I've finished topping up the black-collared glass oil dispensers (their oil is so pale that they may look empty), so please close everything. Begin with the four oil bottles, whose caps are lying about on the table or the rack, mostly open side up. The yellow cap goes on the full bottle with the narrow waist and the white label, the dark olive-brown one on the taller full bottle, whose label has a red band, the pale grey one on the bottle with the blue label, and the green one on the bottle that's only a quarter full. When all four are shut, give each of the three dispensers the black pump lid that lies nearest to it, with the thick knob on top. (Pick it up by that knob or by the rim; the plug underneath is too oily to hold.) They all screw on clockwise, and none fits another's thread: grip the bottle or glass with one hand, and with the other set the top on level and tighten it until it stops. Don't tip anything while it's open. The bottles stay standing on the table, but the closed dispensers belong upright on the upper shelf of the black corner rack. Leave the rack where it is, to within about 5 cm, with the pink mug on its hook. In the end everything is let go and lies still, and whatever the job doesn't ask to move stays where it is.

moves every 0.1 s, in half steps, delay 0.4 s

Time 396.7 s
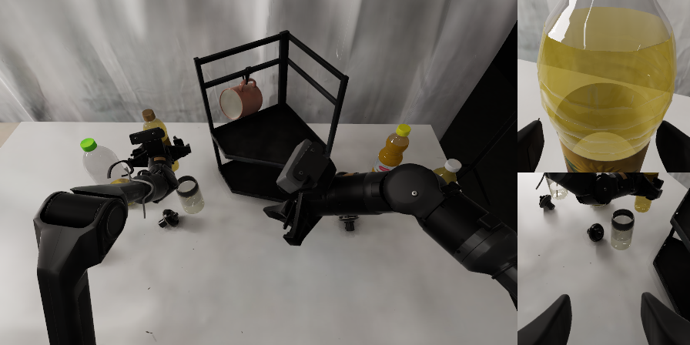C552 R503611322430563535543499590052 L424654401472534590596500529086

L516454451496498504500
L521460439489500513500
L527470431483502519500
L523484427473512521500
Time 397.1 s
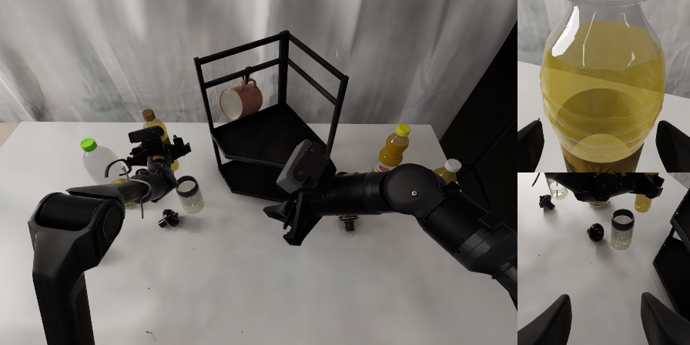C552 R503611322430563535543499590052 L424651400473534590596500528086

L519494427467520519500
L509490440468532507500
L502484450470538495500
L494482452471540489494
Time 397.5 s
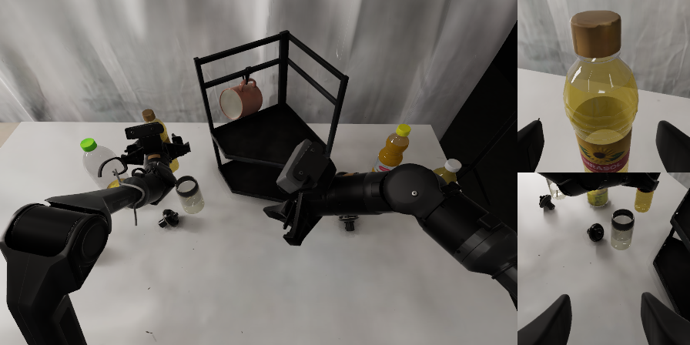C552 R503611322430563535543499590052 L427641391471535589596508528086

L498484450473542489494
L504500444470544495494
L505512440468544499500
L503526438468542507495
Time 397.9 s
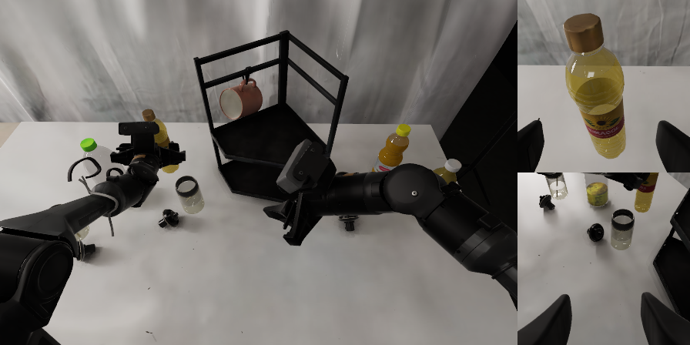C552 R503611322430563535543499590052 L429636382485548587599514509085

L501532438468542511500
L497536440469540515500
L491538440469538519500
L484538445471536523495
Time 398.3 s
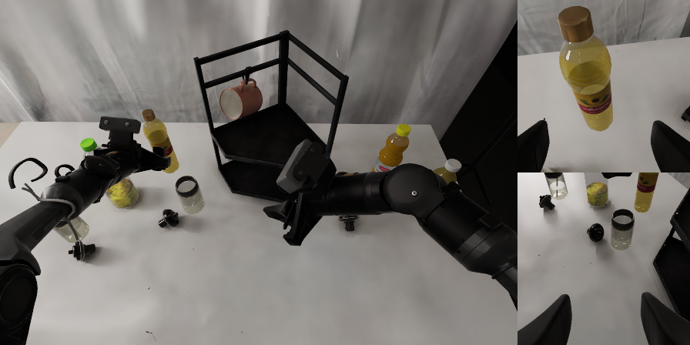C552 R503611322430563535543499590052 L428634374506560580598510485077

L478536447473534525495
L472534449475534529495
L470532449475532531500
L466530449477530533500
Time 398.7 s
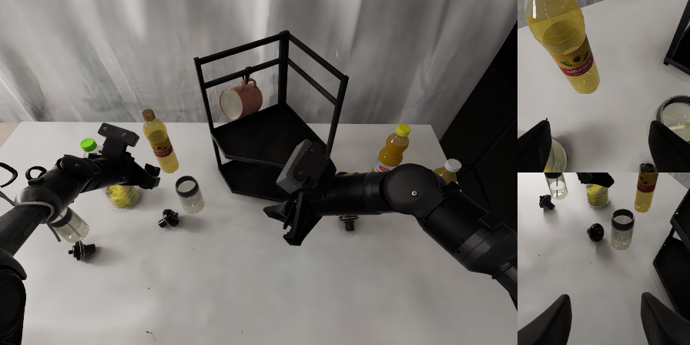C552 R503611322430563535543499590052 L427639364516573566591514462074

L464528452478530535500
L460526452480528535500
L460524452482528537500
L456522450482528537500
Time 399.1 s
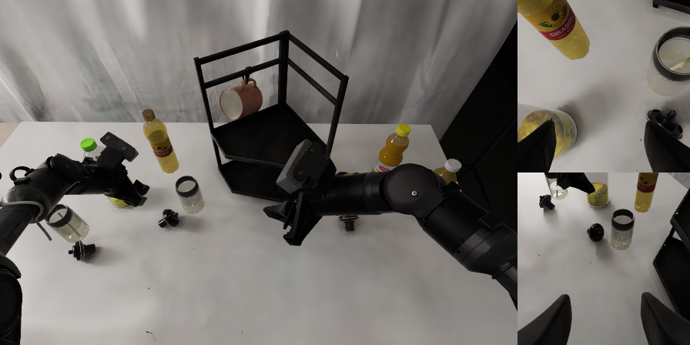C552 R503611322430563535543499590052 L422644356514584553579523444068

L454524446482526537500
L445528440480524539500
L441530439482522539500
L435532439484520539500
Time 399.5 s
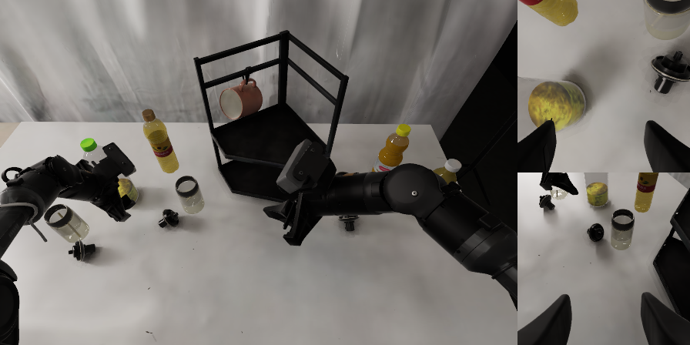C552 R503611322430563535543499590052 L414647349503590544564532430068

L433530441486516537500
L431530445488514535500
L433530445489512533500
L456524462493508520500
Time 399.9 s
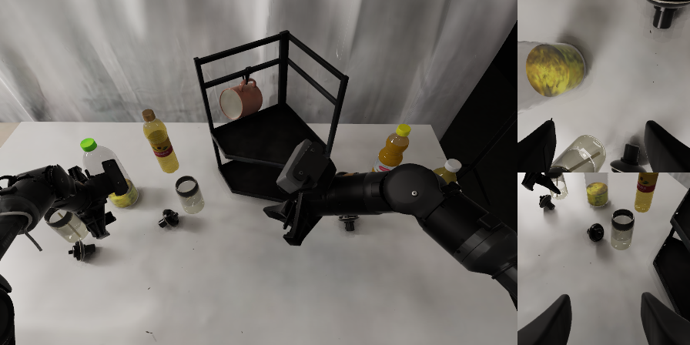C552 R503611322430563535543499590052 L405649340489592537545538419068

L465528468495508516500
L469530471495506514500
L467534469495506514500
L477526477494504510500
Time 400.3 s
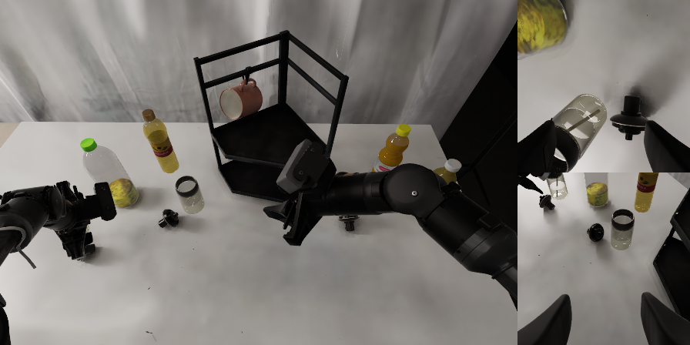C552 R503611322430563535543499590052 L393652331474591533531540414068

L485528485496502506500
L491532488
L494536490498500500500
L494536490
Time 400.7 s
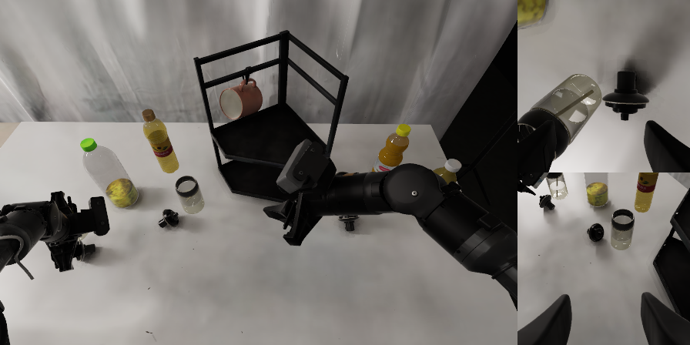C552 R503611322430563535543499590052 L387656327467589532524541412068

L496536490496500498500
L495536488
L497536488494500500500
L497534488
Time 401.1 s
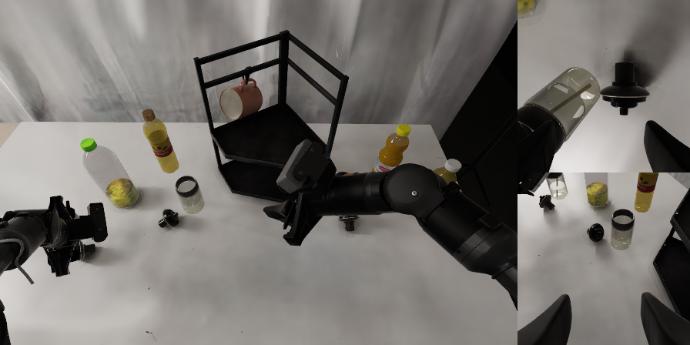C552 R503611322430563535543499590052 L385658327464587533521542412068

L500528490
L502524492
L504522492
L504520492496498496500
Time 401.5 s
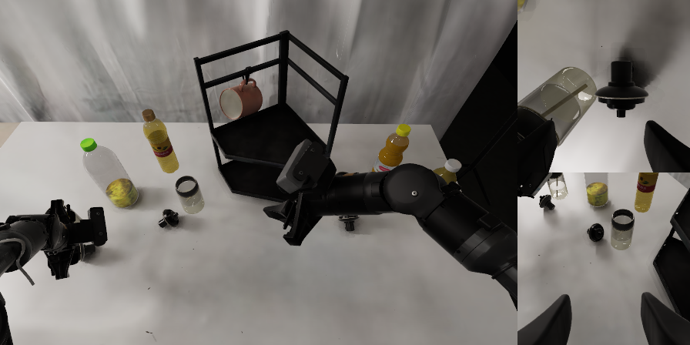C552 R503611322430563535543499590052 L384660326464587533520542411068

L506520490496498496500
L506520490496498496500
L504516492
L502510496
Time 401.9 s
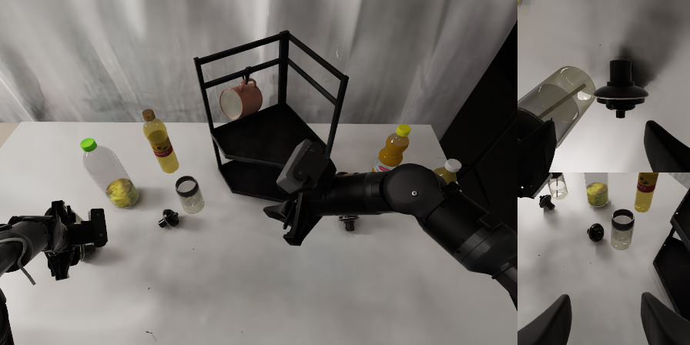C552 R503611322430563535543499590052 L383661326463587533519542411068

L500504498
hold
hold
hold
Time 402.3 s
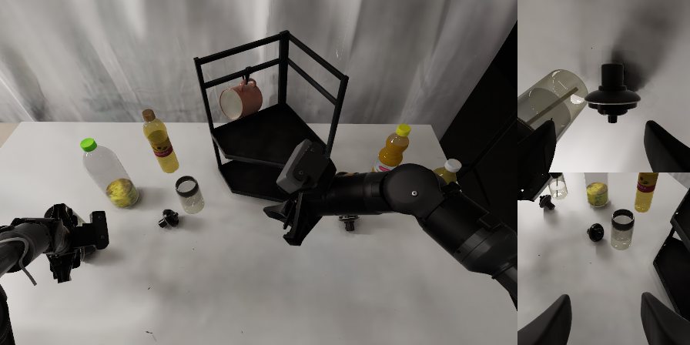C552 R503611322430563535543499590052 L384663325464588531520540411068

hold
L498514502500498500500
L494528504
L492538506500496500500
L490540508500496500500
L492526506
L494522506
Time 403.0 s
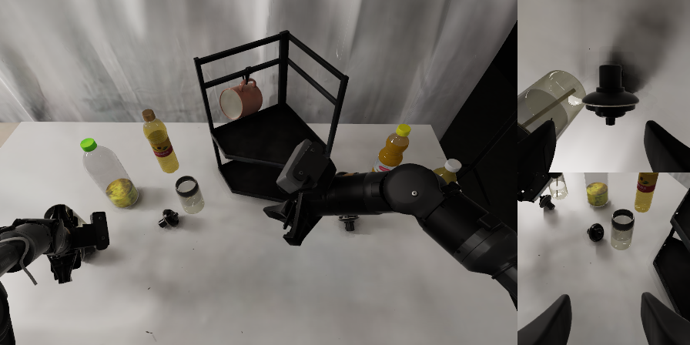C552 R503611322430563535543499590052 L384665325464588531521540411068

L494520506
L494520506
L496518504
L496516504
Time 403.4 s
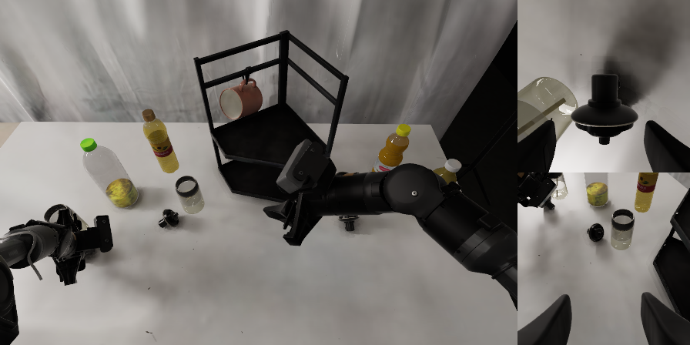C552 R503611322430563535543499590052 L382671326463588530523540411068

L496516502
L496518502
L496512502
L498506502
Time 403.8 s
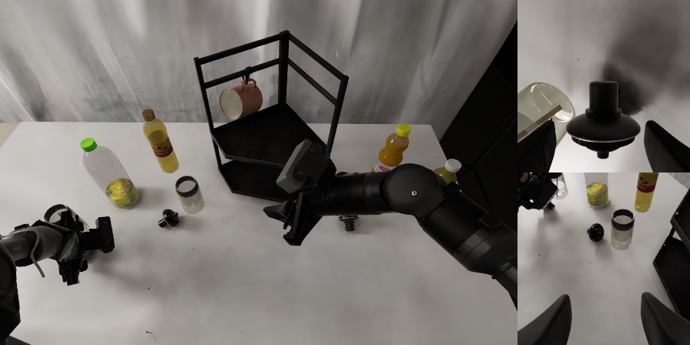C552 R503611322430563535543499590052 L381674327463588530523540411068

hold
L498500500500498500494
L498500500500500500494
L500500500500500500489
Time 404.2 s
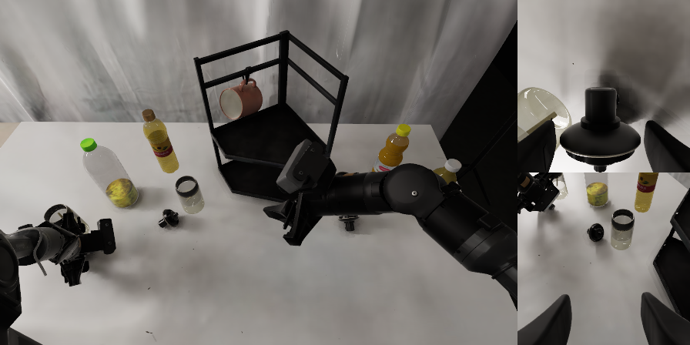C552 R503611322430563535543499590052 L381676327463588530522540411068

L500498500500500500489
L500498500500500500489
L500500500500500500489
L500500500500500500494
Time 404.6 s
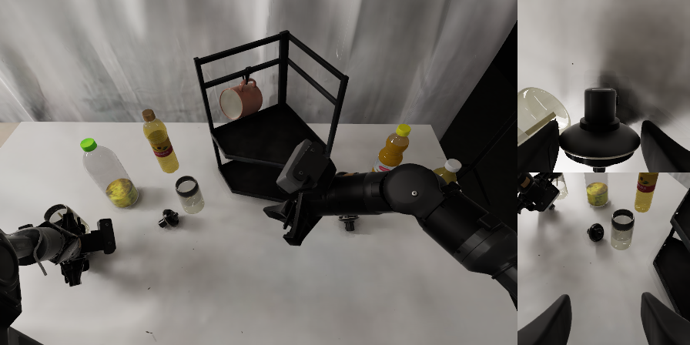C552 R503611322430563535543499590052 L381677327463588530523540411060

L500500500500500500494
L500500500500500500494
L500500500500500500505
hold
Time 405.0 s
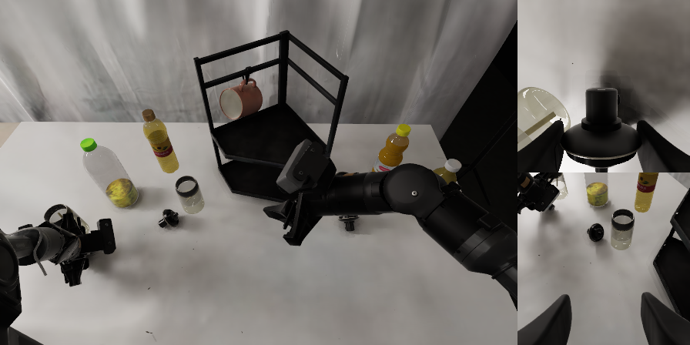C552 R503611322430563535543499590052 L381677327463588530523540411055

hold
R492506504500496498500 L498484500
R484510507500492498500 L498470498500500502500
R471516513498486500500 L508446496502500502500
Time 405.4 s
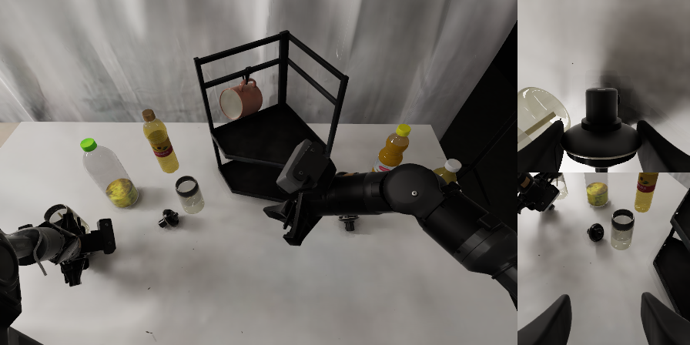C552 R503611322430563535543499590052 L381677327463588530523540411055

R461520516498480500500 L518426495506500500500
R455522516498478500500 L544444494518504493500
R455522514500478500500 L566468493527508487500
R455522514500476502500 L580496488535508484500
R453522514500476504500 L583508486541508484500
